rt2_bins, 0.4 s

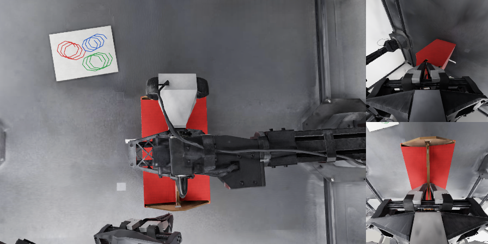R -16 -40 218, -1 -1 -100, 2 -100 1, 6. L -137 -22 238, 29 -57 -77, -3 80 -60, 0. Camera 1 -9 867, 6 -7 -100, -2 -100 7

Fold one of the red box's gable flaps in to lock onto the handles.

0 128 128 128 128 128 128 255 137 128 128 128 128 128 255
